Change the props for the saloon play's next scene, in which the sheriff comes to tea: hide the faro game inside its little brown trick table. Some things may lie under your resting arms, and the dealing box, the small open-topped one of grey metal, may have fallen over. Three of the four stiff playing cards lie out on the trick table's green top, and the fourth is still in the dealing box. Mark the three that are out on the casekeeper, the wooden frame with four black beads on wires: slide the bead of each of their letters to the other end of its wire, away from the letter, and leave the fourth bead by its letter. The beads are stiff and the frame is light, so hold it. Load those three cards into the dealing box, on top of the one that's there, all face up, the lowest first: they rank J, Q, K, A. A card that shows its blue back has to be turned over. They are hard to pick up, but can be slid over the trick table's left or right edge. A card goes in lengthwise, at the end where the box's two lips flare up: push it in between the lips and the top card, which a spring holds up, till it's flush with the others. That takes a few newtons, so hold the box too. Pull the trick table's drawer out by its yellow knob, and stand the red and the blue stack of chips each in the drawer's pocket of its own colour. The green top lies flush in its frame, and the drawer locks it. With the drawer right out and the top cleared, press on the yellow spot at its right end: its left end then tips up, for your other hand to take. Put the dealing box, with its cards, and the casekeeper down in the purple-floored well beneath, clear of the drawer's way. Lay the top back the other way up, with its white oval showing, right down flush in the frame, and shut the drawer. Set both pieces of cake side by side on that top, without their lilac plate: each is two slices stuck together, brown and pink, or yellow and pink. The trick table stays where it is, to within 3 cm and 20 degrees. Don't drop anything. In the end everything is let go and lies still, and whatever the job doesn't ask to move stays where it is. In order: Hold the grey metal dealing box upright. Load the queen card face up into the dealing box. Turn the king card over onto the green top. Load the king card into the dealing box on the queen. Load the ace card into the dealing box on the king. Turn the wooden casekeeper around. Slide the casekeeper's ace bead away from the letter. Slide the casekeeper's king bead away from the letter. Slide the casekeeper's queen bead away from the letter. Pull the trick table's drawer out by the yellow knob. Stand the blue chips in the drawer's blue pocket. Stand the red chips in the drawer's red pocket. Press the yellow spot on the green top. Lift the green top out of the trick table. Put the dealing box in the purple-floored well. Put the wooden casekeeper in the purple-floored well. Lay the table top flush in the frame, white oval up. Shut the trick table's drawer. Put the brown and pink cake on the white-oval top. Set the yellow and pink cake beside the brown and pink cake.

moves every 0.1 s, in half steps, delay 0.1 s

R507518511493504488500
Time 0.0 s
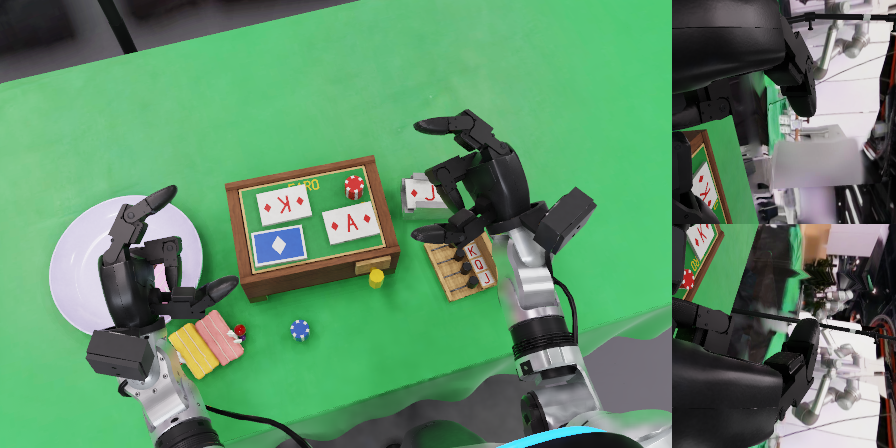C567 R527631316402482491502444583096e564649261 L469638303583482552553553434095e478647236

R513536519487508475500
R519552527479510465493
R521556529478510462493
R521556529478510462493
R522556530478512462495
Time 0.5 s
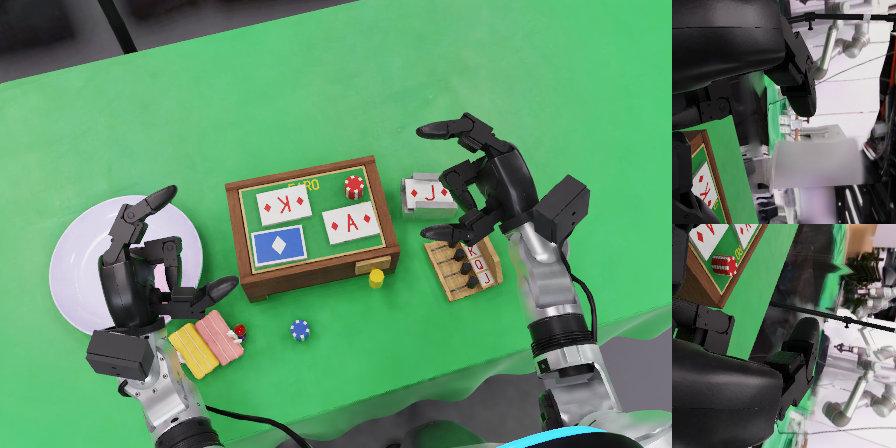C567 R530639320400502496496453588093e568648261 L469638303583482552553553434095e478647236

R522556530478512462494
R524558530478512462495
R524558530478512462494
R524554532479512460495
R524552532480512461494
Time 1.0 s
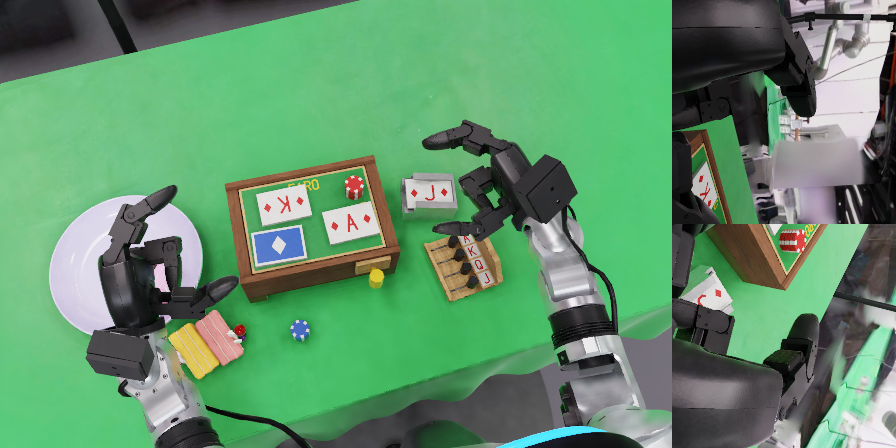C567 R534652325405530500491471595086e572646263 L469638303583482552553553434095e478647236

R526552533480514461495
R526554533480514463494
R528554533478514462495
R520534523487510475500
R521530521488510476495
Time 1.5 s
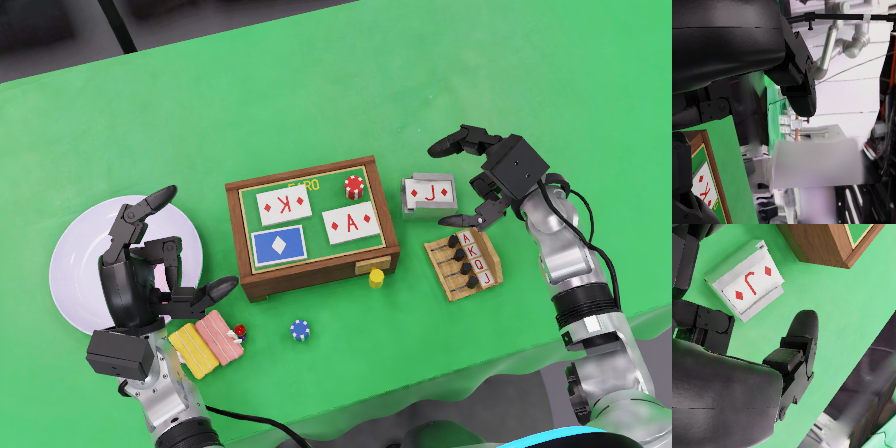C567 R538663331417555500492488599080e574644268 L469638303583482552553553434095e478647236

R520528523490508478495
R520530525488510476500
R518520516493508483500
R517516513494506486500
R514512515495506488500
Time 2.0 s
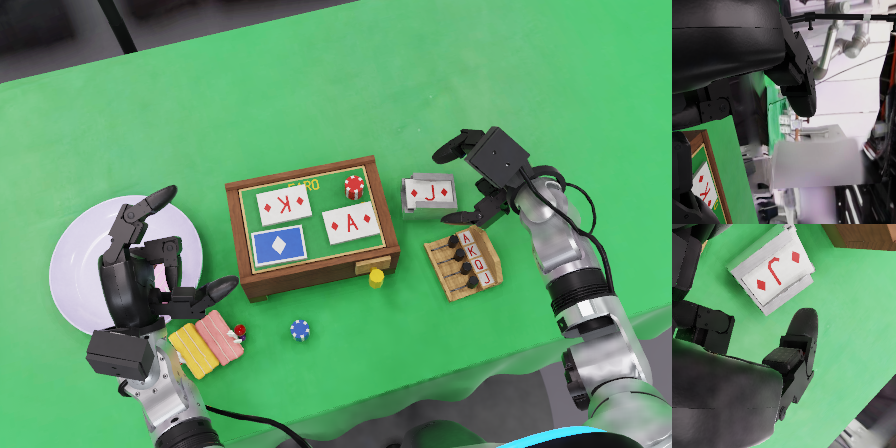C567 R540669334426567498495497600076e573642272 L469638303583482552553553434095e478647236

R516510517495506488500
R516510515495506488500
R514510515495506488500
R514508515497506489500
R514506515497506489500
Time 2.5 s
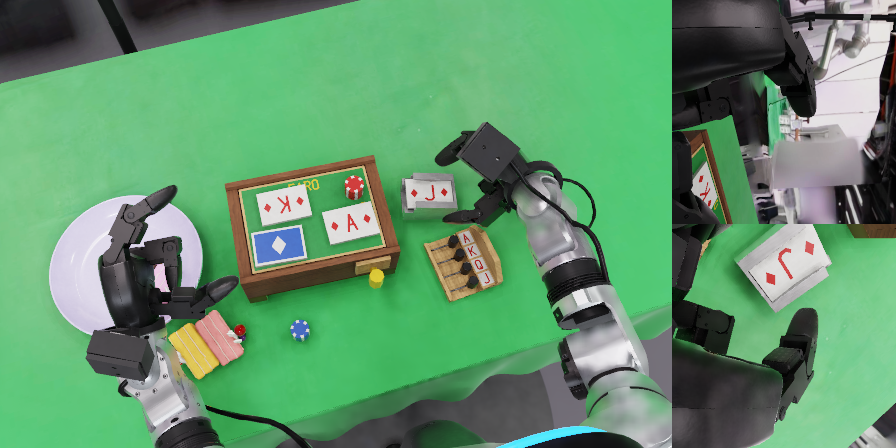C567 R541673335431573496497502600076e572640274 L469638303583482552553553434095e478647236

R511502512500504494500
R510498509
R508494509
R505492510
R508492509
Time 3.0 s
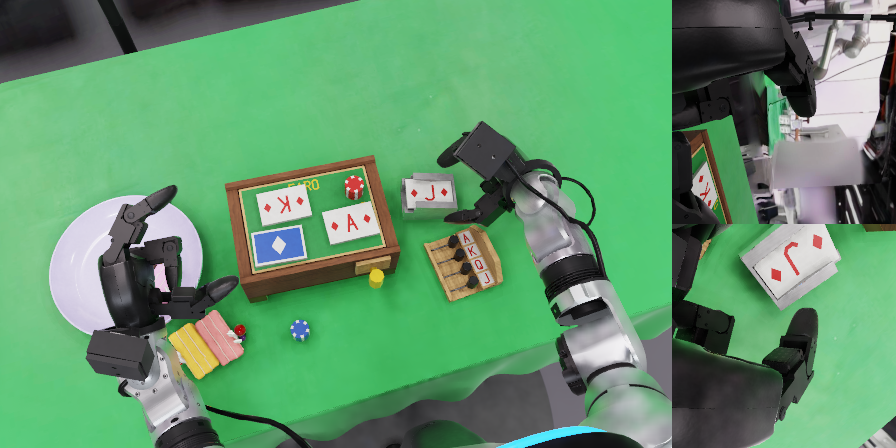C567 R542674336434575495498504600076e571640275 L469638303583482552553553434095e478647236

R506492508
R504492507
R504492507
R503494505
hold
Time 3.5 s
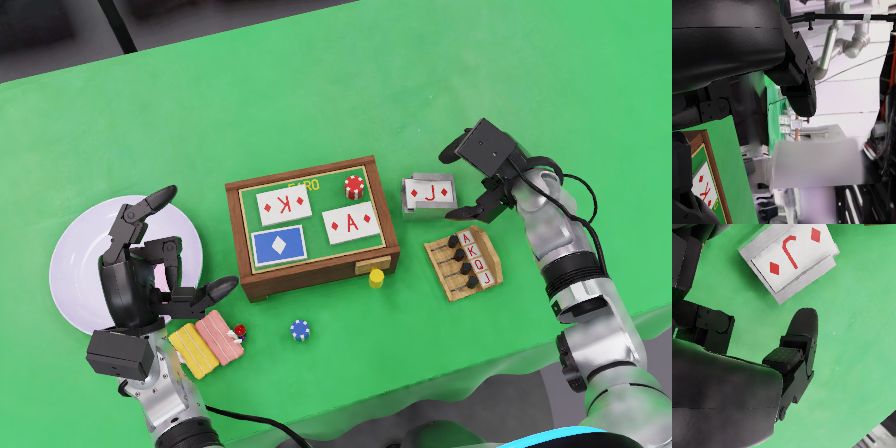C567 R543674337434575497498503600076e571640276 L469638303583482552553553434095e478647236

hold
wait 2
R496514499
R494524500501498498500
R491528502501496498500
R490520497
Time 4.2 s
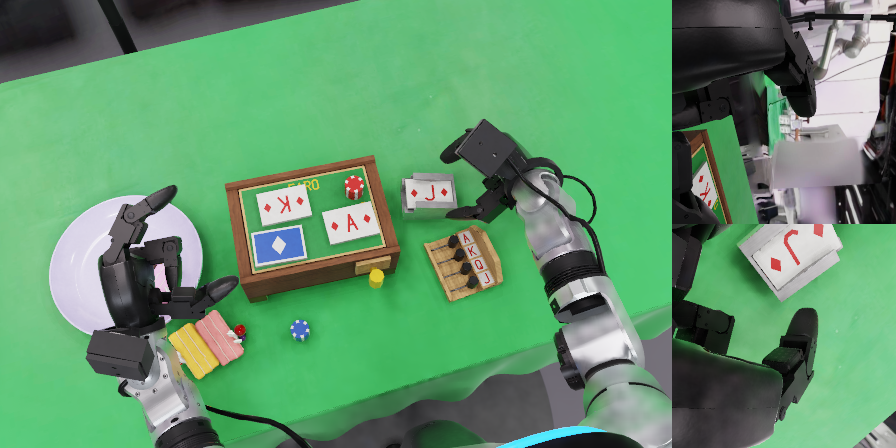C567 R543675338434575498499502600076e570639276 L469638303583482552553553434095e478647236

R491520495
R489518495
R489522495
R489520495
R489520497
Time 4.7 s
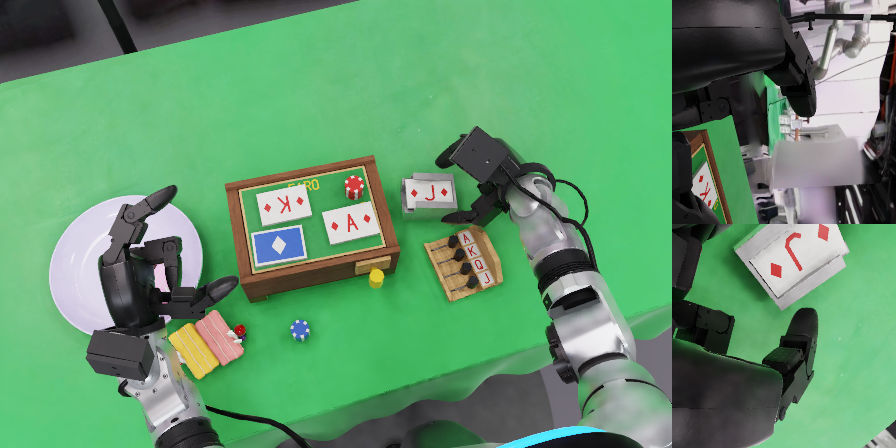C567 R542679337435576497498502600076e568639278 L469638303583482552553553434095e478647236

R489518497
R491512495
R493508494
R493504496498496499462
R493504496498496499462
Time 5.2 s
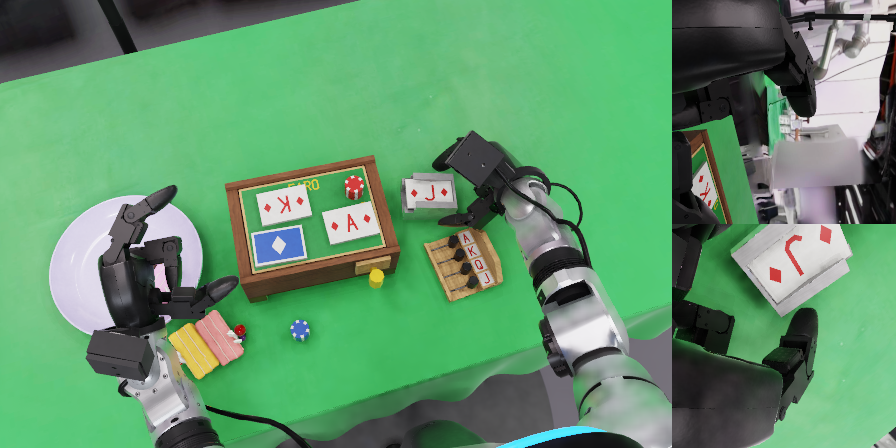C567 R541681338435576497498502600071e567638279 L469638303583482552553553434095e478647236

R493504494498496499473
R495504494500498500487
R495502496500498500487
R499502498500500500487
R499502498
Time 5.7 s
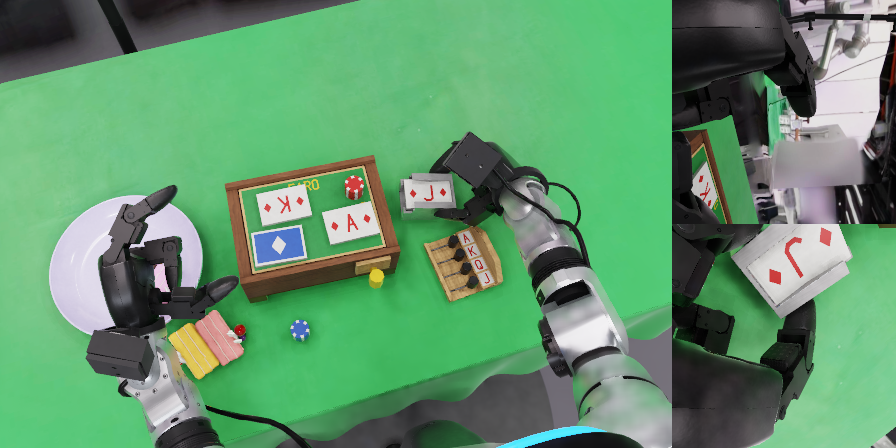C567 R541681337435576496497502600053e567638279 L469638303583482552553553434095e478647236

hold
hold
hold
R501478498 L511508505488500511493
R501452498 L521516508479498521493
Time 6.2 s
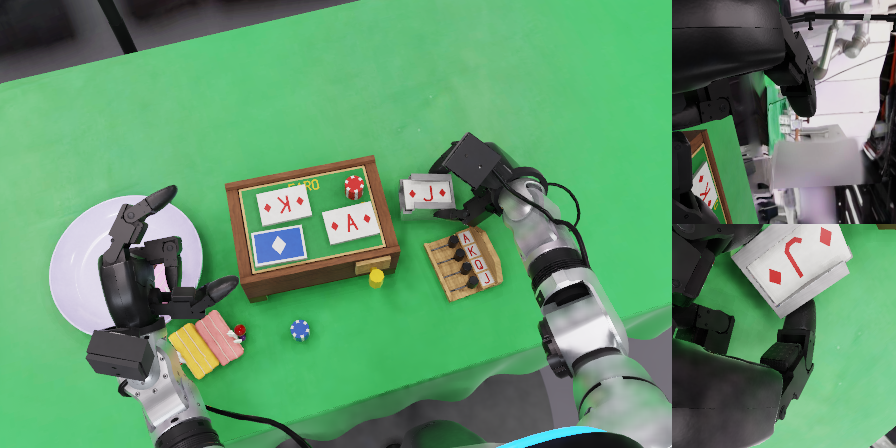C567 R541681337435576496497502600053e567638279 L469638303584483552553553433095e478647236

R498430499 L530522511471500529488
R497412510 L530522513470500531489
R497436510 L529522515469500533486
R502464509 L529522515469498533490
R504484507 L528524512469498533486
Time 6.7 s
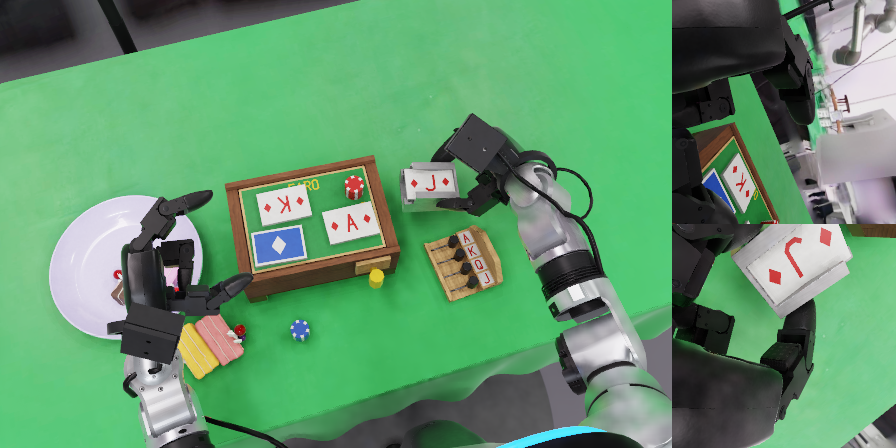C567 R540671336436577495496504600053e571640275 L475643306584511553542547423080e478648232

R506488508 L528524512470496531489
R506488508 L526524512470496531486
R506488508 L526524512470496531490
R503490505 L524524511467496532486
R501492504 L523522513469496533489
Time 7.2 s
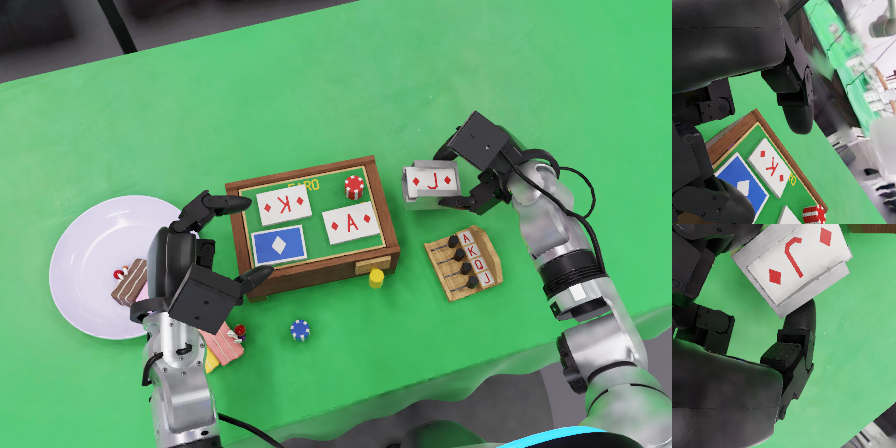C567 R541670336436576495497503600053e571640275 L482648308578542547533537413062e477647231

R499494502 L523522513469496533485
L524524511469496533489
L522524511469496533486
L522524511469496533490
L522524511468496530486
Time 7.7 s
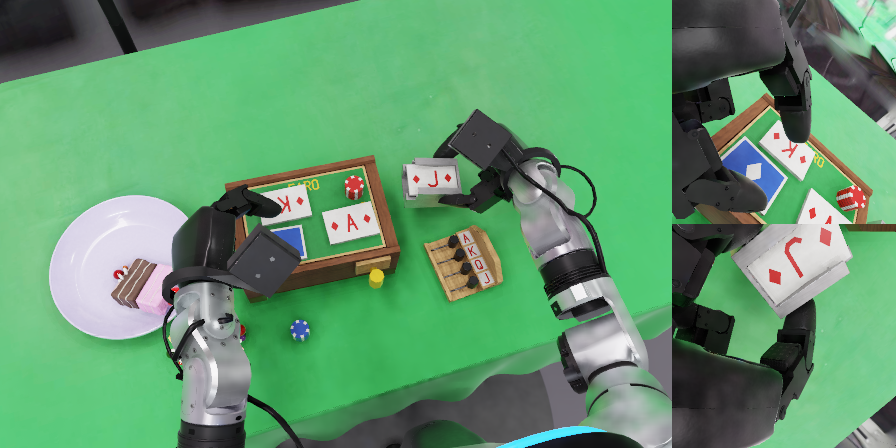C567 R540669337435576496497502600053e571640275 L488653311564568534526523406042e477646236

L524524511468496530490
L520524510471494529486
L514526508475494528489
L508522507479494523493
L503512505487496515500
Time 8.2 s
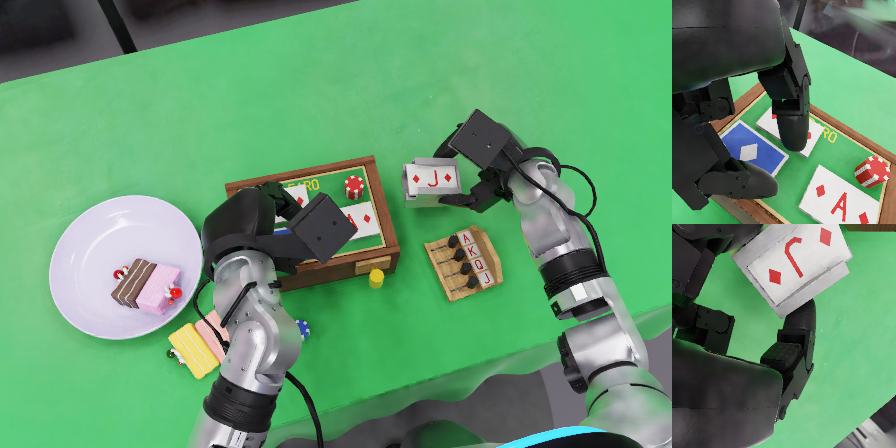C567 R540669337435576496497502600053e571640275 L494657313548586518523508403024e478643245

L501508504490496512491
L505506506490496512492
L503506509490496514494
L503508509487496515500
L502508507490496514500
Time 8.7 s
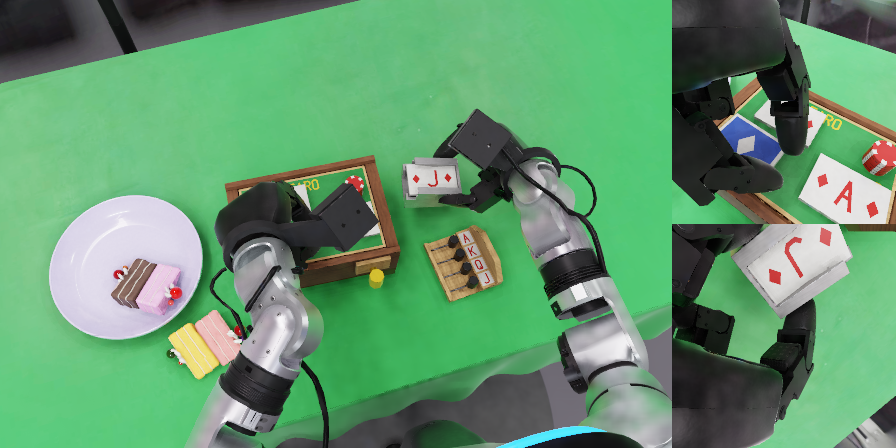C567 R540669337435576496497502600053e571640275 L496659314540591510523500403016e479640250

L498504506495494509500
L494500505498496506500
L493496504
L494494505
L494494507
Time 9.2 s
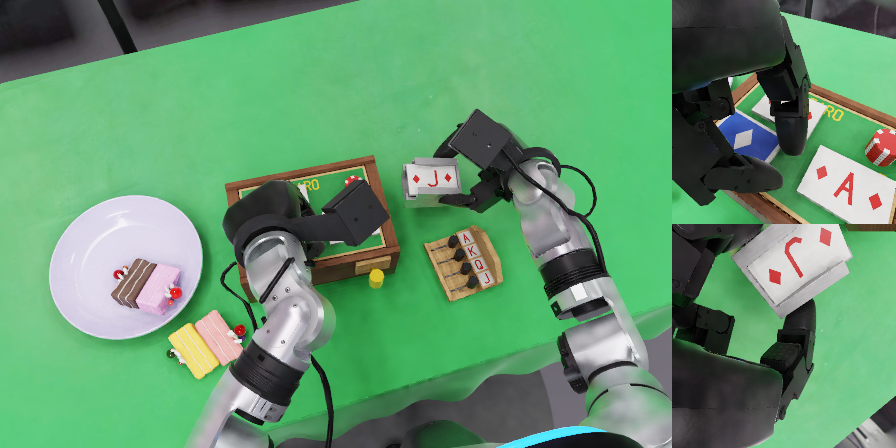C567 R540669337435576496497502600053e571640275 L497661314536593505523497403015e480639252

L492494506
L493494504
L497494503
L499496502
hold
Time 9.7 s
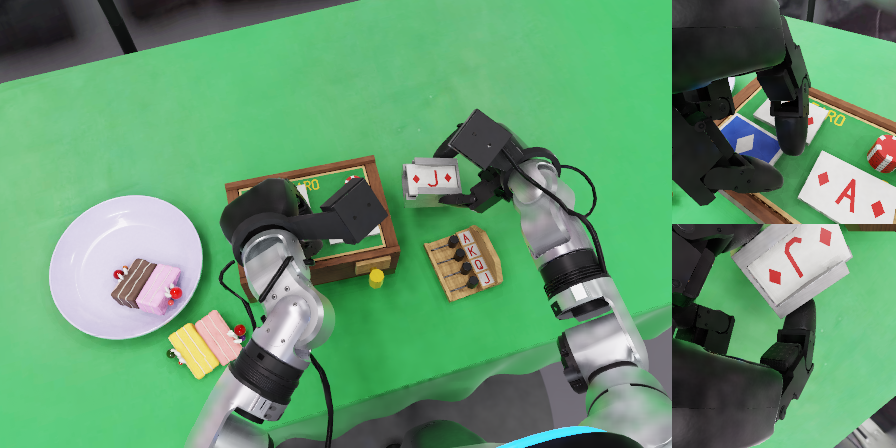C567 R540669337435576496497502600053e571640275 L497660314535594507525498403015e480639252

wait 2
L504508501
L506514500502500499500
L506518500
L504520499
L504518499
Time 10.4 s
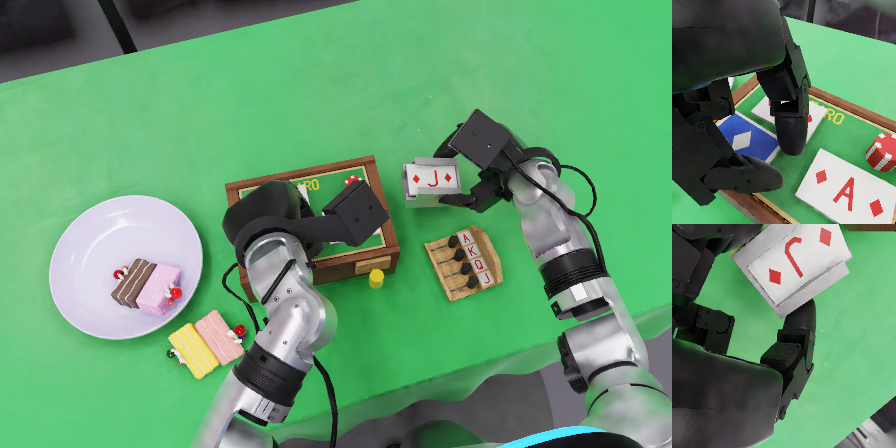C567 R540669337435576496497502600053e571640275 L497662315535593508525499403015e481640251

L502522499
L505522497
L505516497
L505510497
L505506497
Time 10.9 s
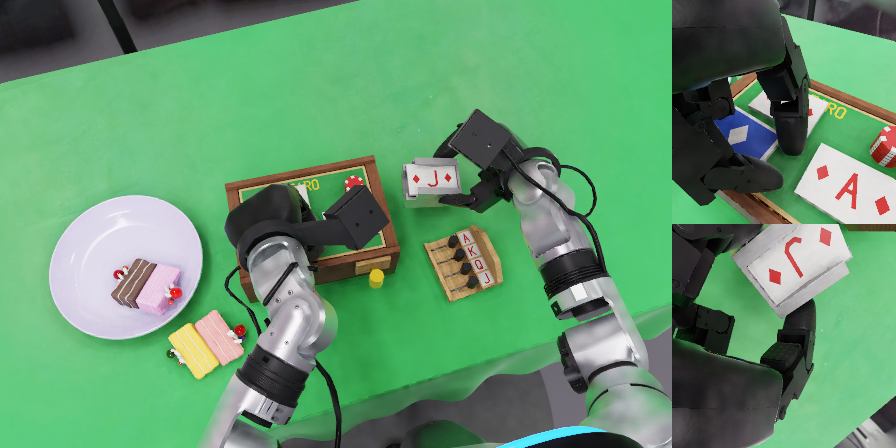C567 R540669337435576496497502600053e571640275 L497664315534594509525500403015e482641251

L505506497
L505506497
L505506497
L503506497
L503504497
L503504497
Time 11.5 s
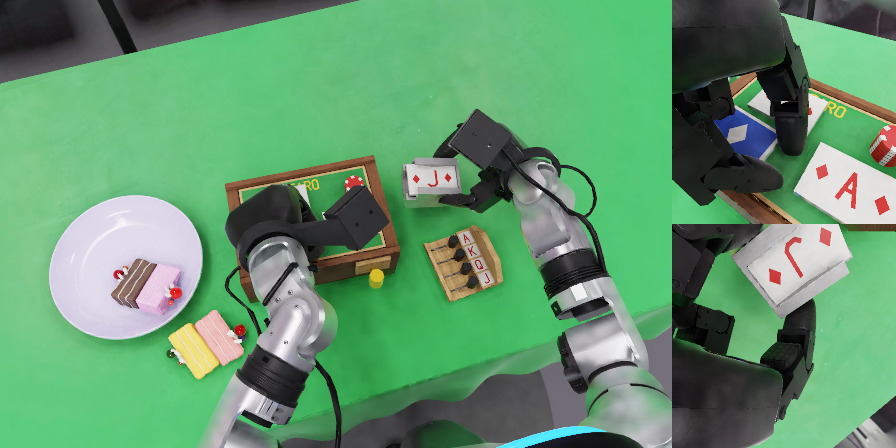C567 R540669337435576496497502600053e571640275 L497665315534593509525500403015e482641251

L503504497
L503504497
L501504496
L501502496
L503502497
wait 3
L500500500
L500498500
L482498497
L469498493
L461496492
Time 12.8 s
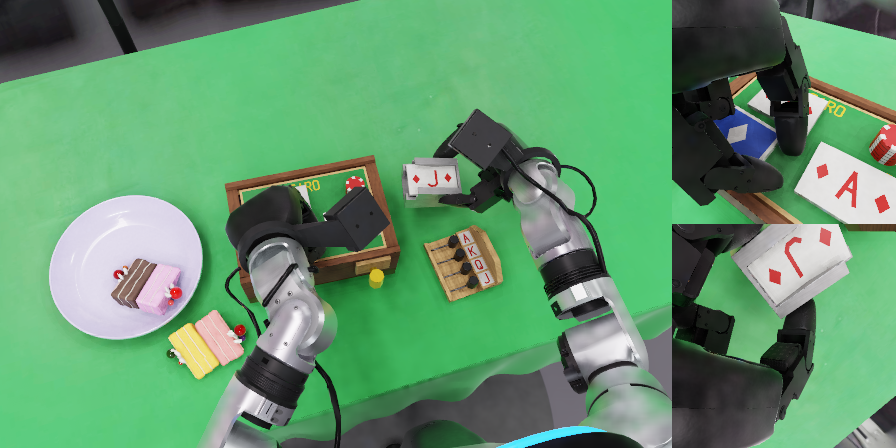C567 R540669337435576496497502600053e571640275 L497665314535593508524499403015e481641250

L448498493
L445498494
L445498494
L451498496
L457496498502494501500
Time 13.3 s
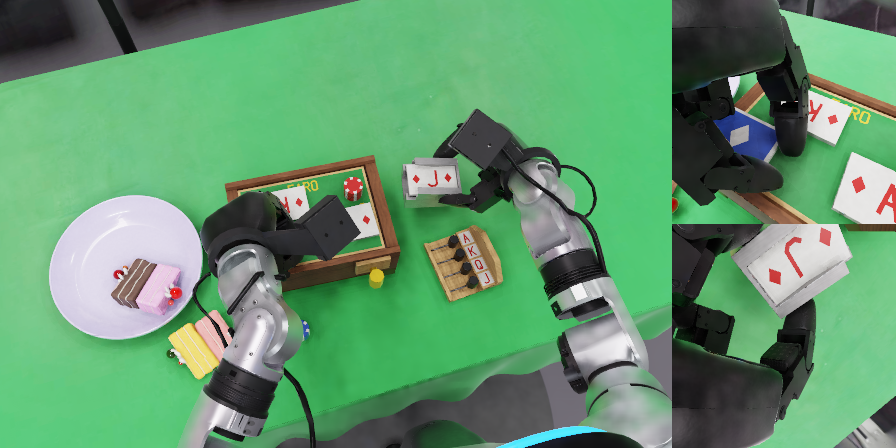C567 R540669337435576496497502600053e571640275 L490665312537593507521498402015e476641247

L471498500
L479498500
L483498501
L485498502
L489490503
L491484503
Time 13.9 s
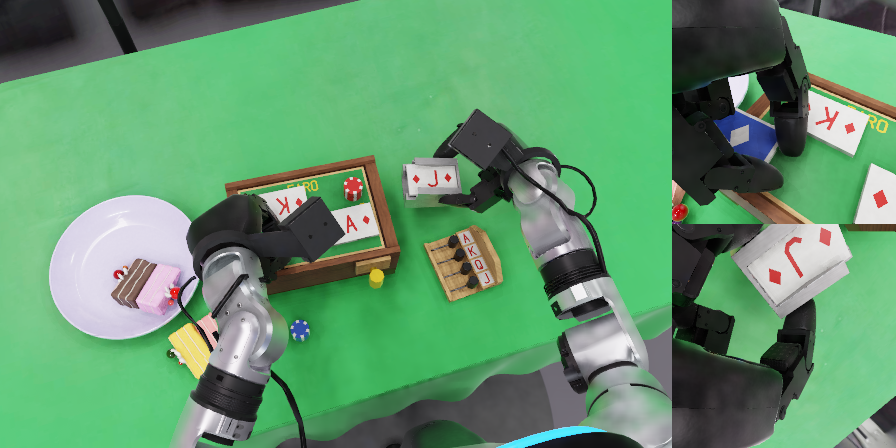C567 R540669337435576496497502600053e571640275 L487665312537592507522498403014e474641246

L493472504
L494460507505498504500
L477458508511502491500
L461464505516502475500
L453468503518504461512
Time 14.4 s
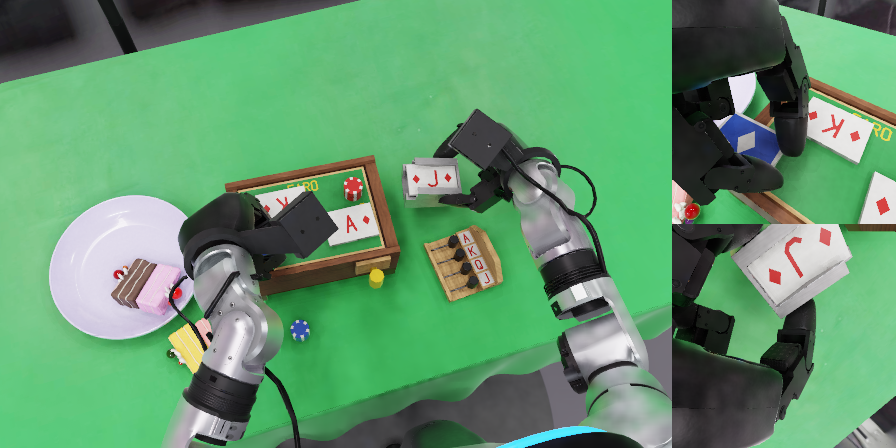C567 R540669337435576496497502600053e571640275 L485662310541591506524495403014e472640245

L455470503518506460512
L467474507517504472507
L471482508516502475524
L471488506515502479524
L469492505513502479519
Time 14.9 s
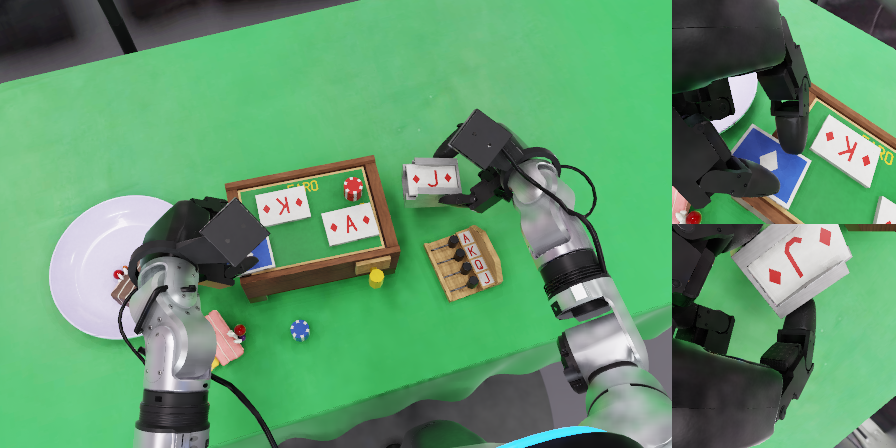C567 R540669337435576496497502600053e571640275 L477660309562578510520496402024e469640241

L475490505511500484513
L479490506510500486528
L479490506510500488527
L479492506510500488521
L479492506510500486514
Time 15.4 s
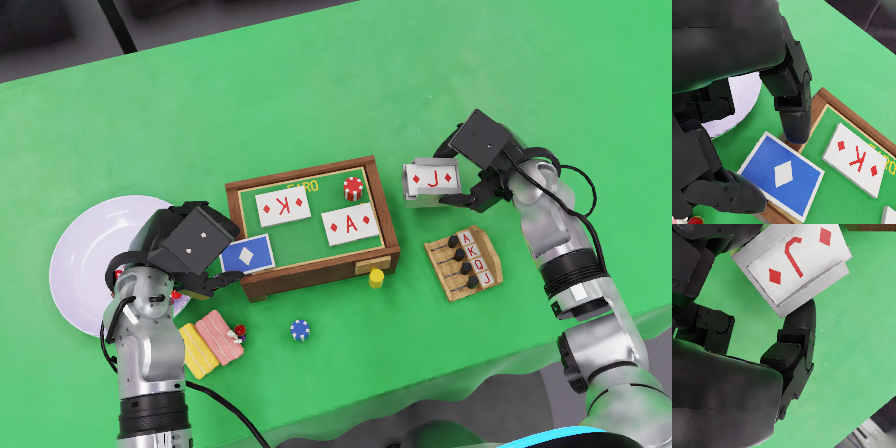C567 R540669337435576496497502600053e571640275 L473662309571569511519497402047e468640240

L479490506510500488510
L485486508511500493508
L491482510509500497507
L493482510508500500506
L493482508506498500506
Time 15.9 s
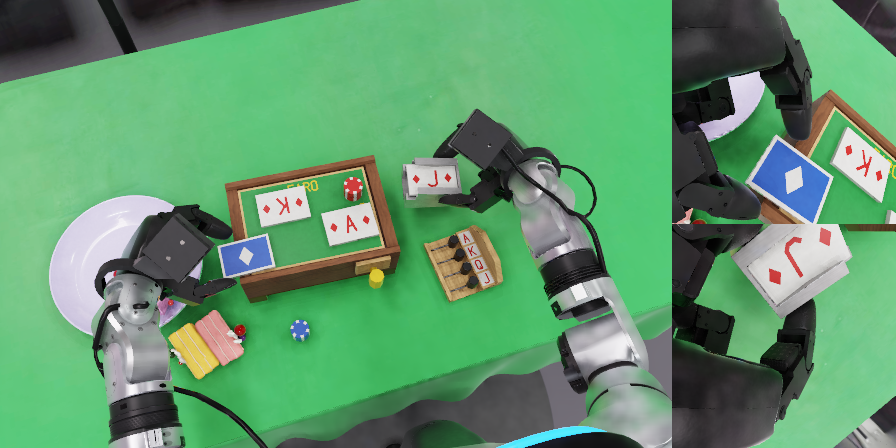C567 R540669337435576496497502600053e571640275 L471663308576564512518497402054e467640240

L495482509506498500505
L495482509508498500505
L496486507506498502505
L496490505504500501505
L499494504502500501505
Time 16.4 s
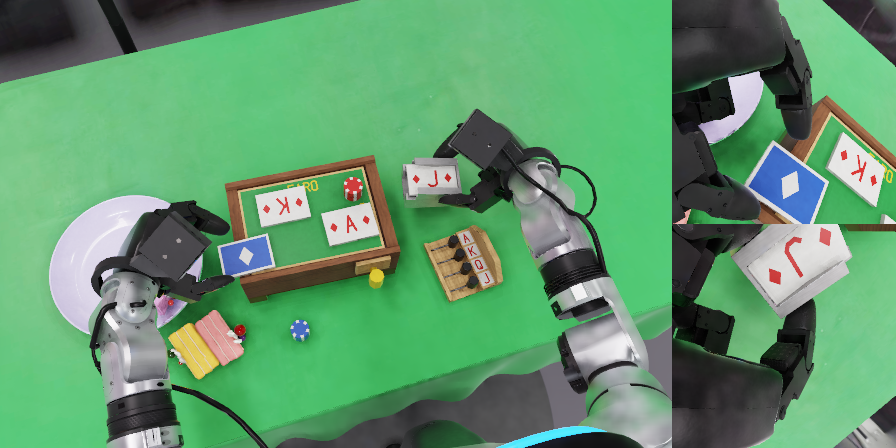C567 R540669337435576496497502600053e571640275 L470661309576564514518499402054e467639240

L499498502502500501505
L498502499500500500505
L500502500500500500505
L500502500498500499505
L500500500500500500505
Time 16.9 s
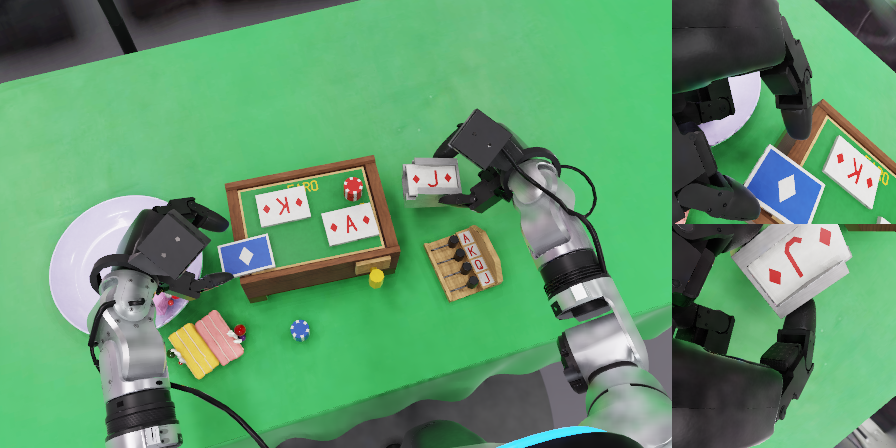C567 R540669337435576496497502600053e571640275 L470661309576564514518500402054e467639240

L500500500500500500505
L501510496500492500500
L500518492500488500500
L501520490499486502500
L502514494499488502500
L501514498499492502500
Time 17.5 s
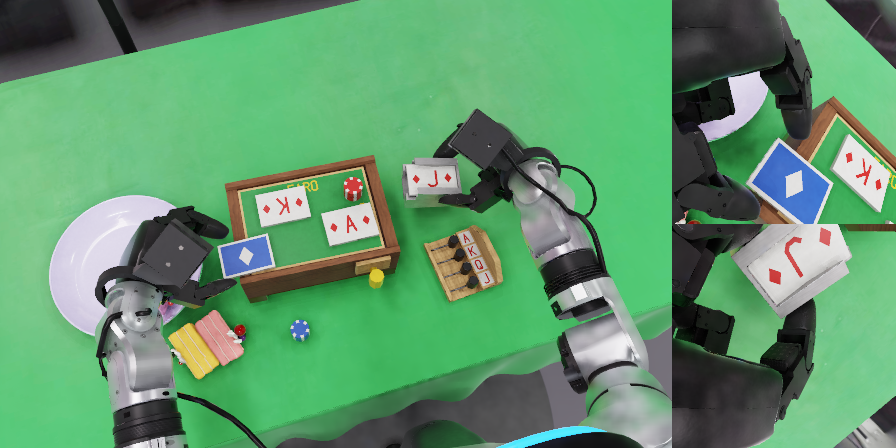C567 R540669337435576496497502600053e571640275 L471663308575563519524500403055e468641238

L498516499
L498520499
L501520498
L501514498
L501508498
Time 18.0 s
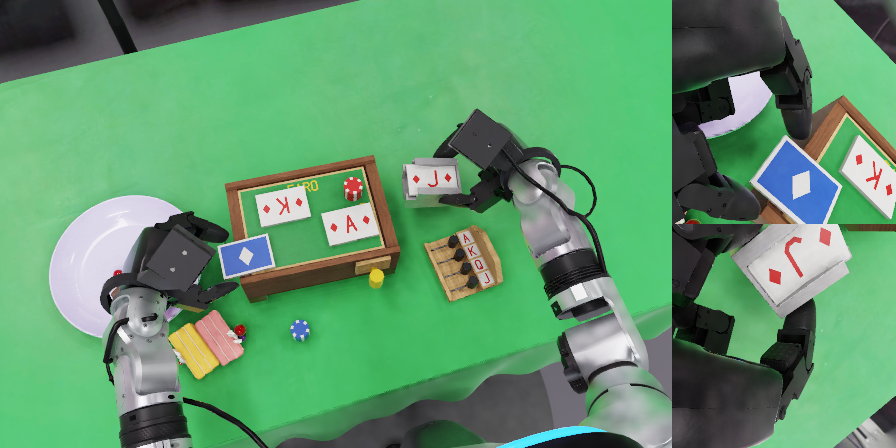C567 R540669337435576496497502600053e571640275 L470666308575563521527500404055e469642237

L502506499
L502504499
L502504499499500504476
L502504499499500504476
L502502499499500502485
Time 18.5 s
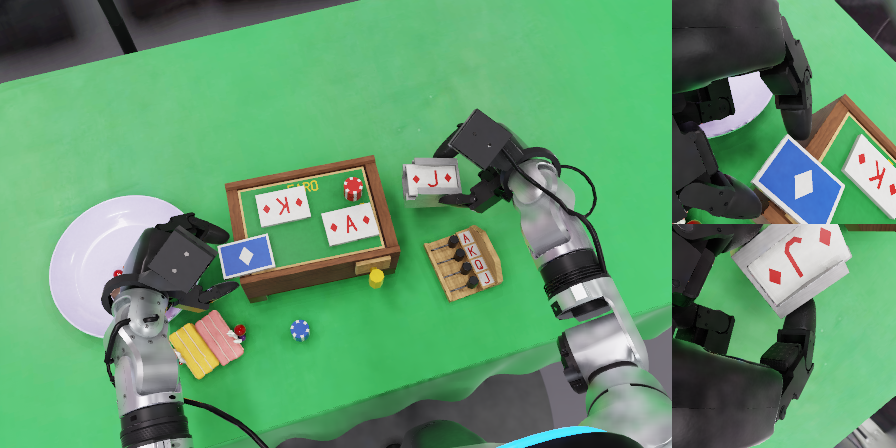C567 R540669337435576496497502600053e571640275 L470666308574564521527500404048e469642237

L501502498500500500494
L501502498500500500494
L501502498500500500494
L500502500500500500504
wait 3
R493490489489494507490 L501476498500502500500
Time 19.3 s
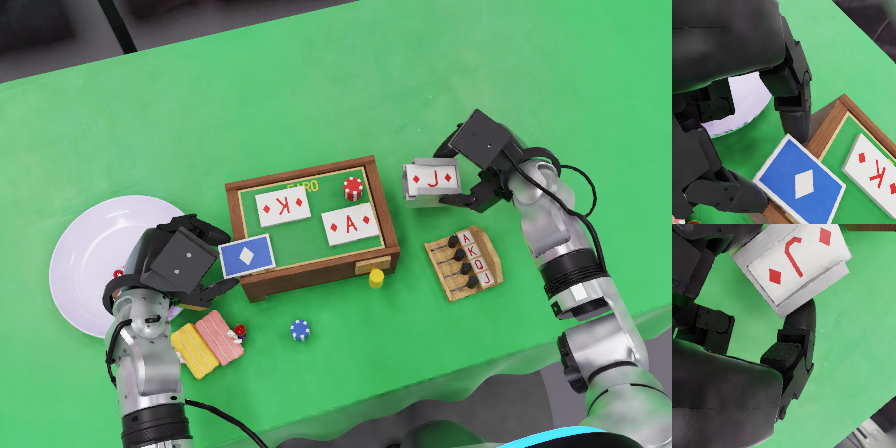C567 R540669337435576496497502600053e572639276 L470666308574564521527501404044e469642237

R484482478479488515490 L501450498501504502500
R478474470473484519490 L504434495514512510500
R476470470473484521490 L504434493522518517500
R476470468472484523490 L507442492527524521500
R476468468472484523490 L509444492531528522500
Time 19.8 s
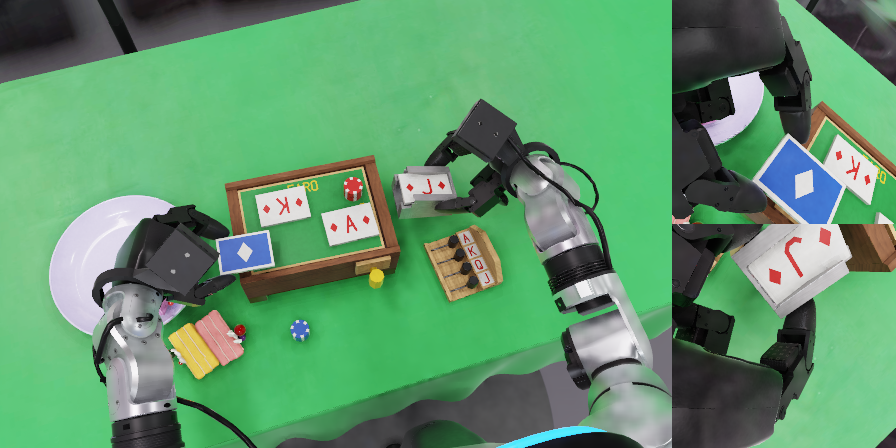C567 R537665331429567478487518598053e572638276 L471658306571567520519508402044e467641235

R476468468472484523490 L507446490531528522500
R476468468472484523490 L507446490531528522500
R471468464470482524490 L507444490531528522500
R464468460469478526490 L507444490531528522500
R459468454467474528490 L507442490533528522500
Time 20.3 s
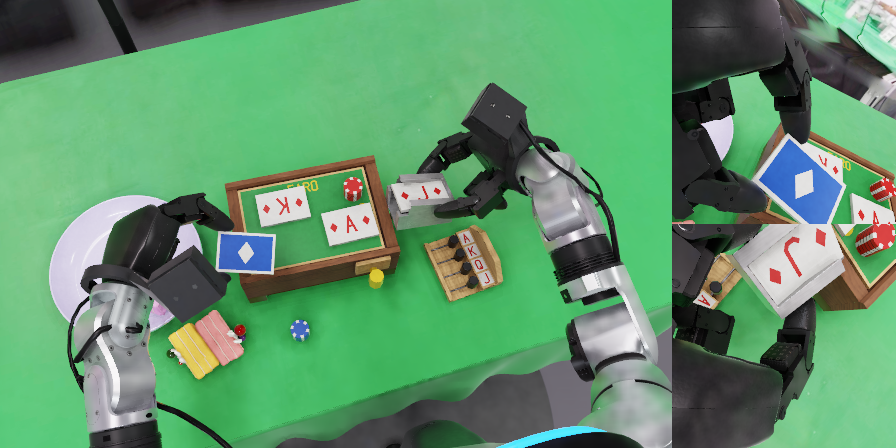C567 R535659327423551462477533592053e573637278 L473648304563575520496529405044e463639233

R459472450467474528490 L507442490533528522500
R459476448465474527490 L507442490532528520500
R461478449463476526490 L509442490532526520500
R459476448463476526490 L509440490532526520500
R464478452463478525490 L509442490532526520500
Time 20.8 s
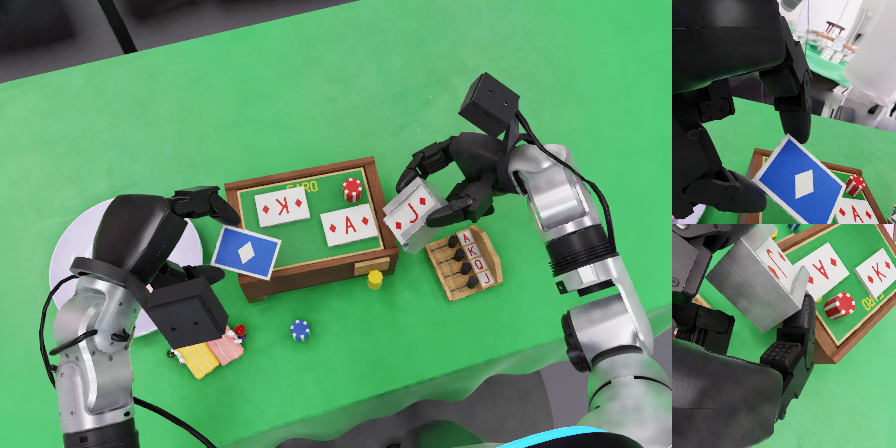C567 R529651319423527443457544579055e572636280 L475638302554581525470546416044e460636234

R468476455464480523490 L512440489532528520500
R469472457466480523490 L514442489532528518500
R468466461468482522490 L511444491530528517500
R468460461470482522490 L513444491530526517500
R466458461470480522490 L514446489530526519500
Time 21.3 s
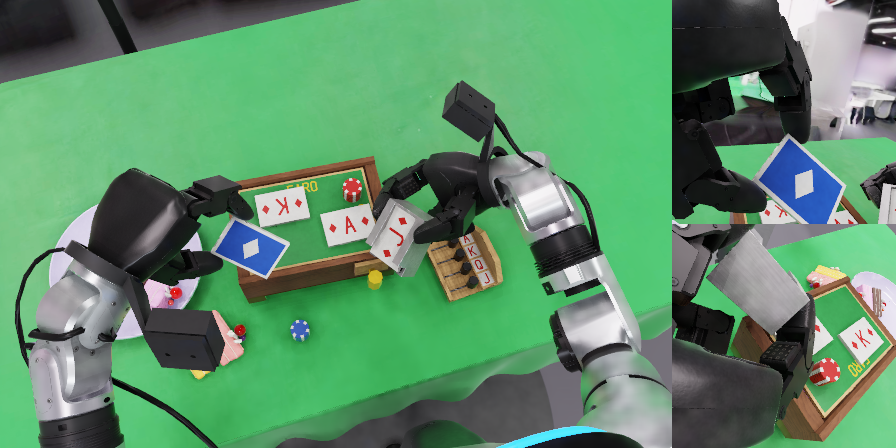C567 R523645311429500430440553560055e569636280 L479627300546583532445555437044e457631237

R466456461468480524490 L516446490530526519500
R466458461468480524490 L517446491528528519500
R466460459468482524490 L519448491528528519500
R466466459470482522490 L519448491528526519500
R466468459470480522490 L519448491528526517500
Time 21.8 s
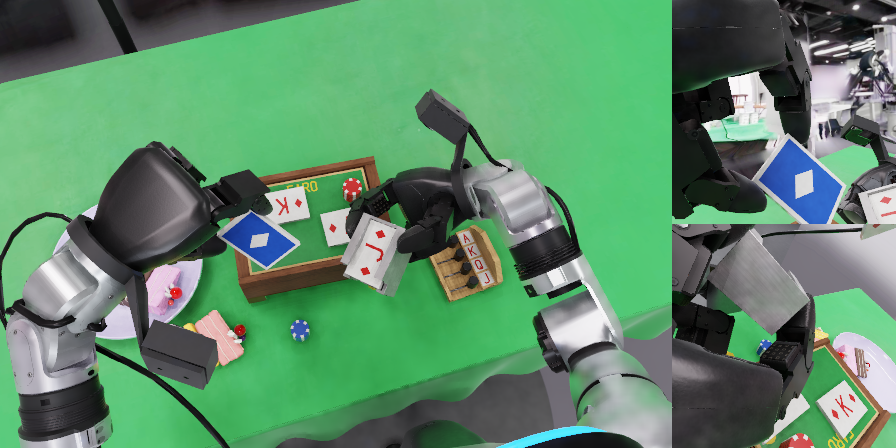C567 R516637304440474424425552541055e565637280 L484617299539583541424554463044e456626242

R466474461468480522490 L521448492528526517500
R466478459468480522490 L521448492528528519500
R466482459468480524490 L521448492526528518500
R470486462468482522490 L521452492525526516500
R481492473475486515490 L512468493516516509500
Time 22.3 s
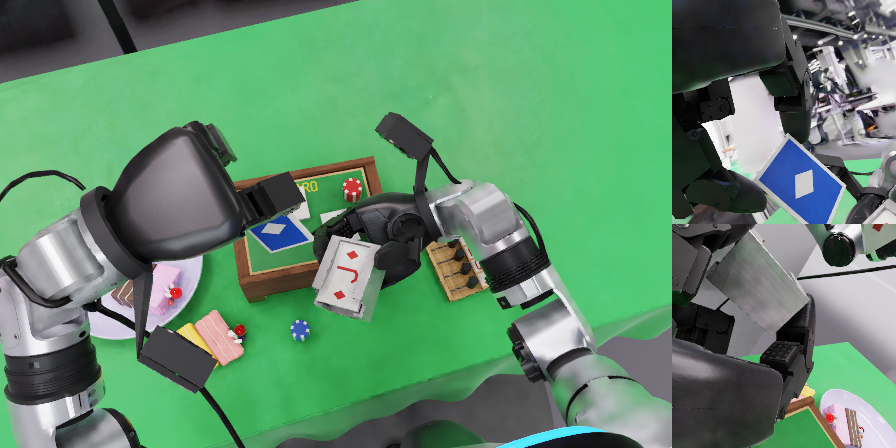C567 R509632296456450425413546521055e559640279 L489606297534579551411544491044e456618249

R482494476478488512490 L512478493515514507500
R482494476480488513490 L513480491513514506500
R481494473477486514490 L515480492515514507500
R485496479482490511490 L510484495511510503500
R491498487488492507490 L506494495506504500500
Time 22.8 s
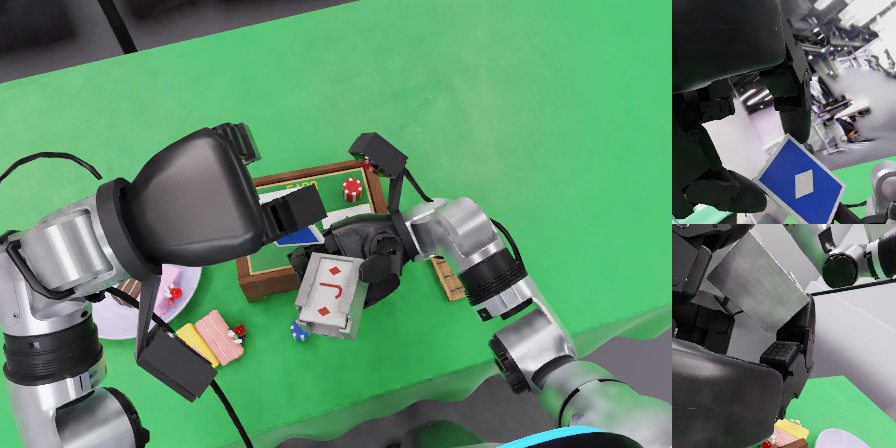C567 R505631292466438430409540509055e555641277 L493603296534576555407537506044e457615252

R497500491493494504490 L503500497
R498500493493496502490 L504502495
R498498493495496503490 L504502495
R496498493495496503490 L504504495
R496498493495496503490
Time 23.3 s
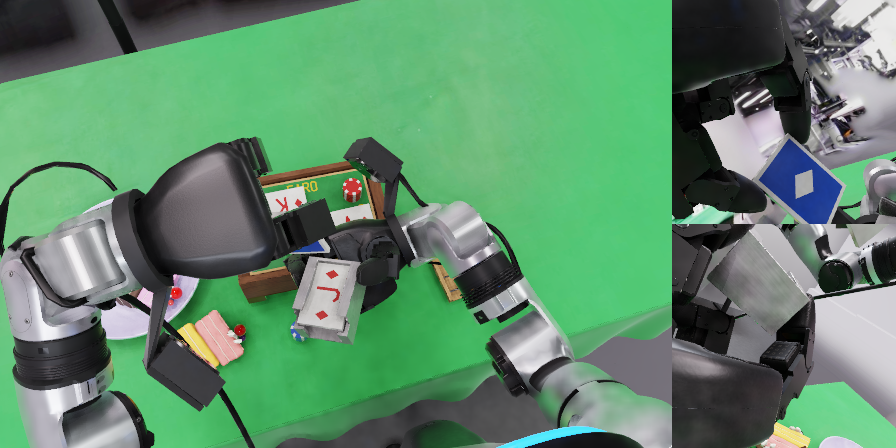C567 R505631292467436431408539507055e554642276 L494606295533576555407535508044e457617252

R497498495 L498492499
L498488501
L498490501
L498490501
L498490501
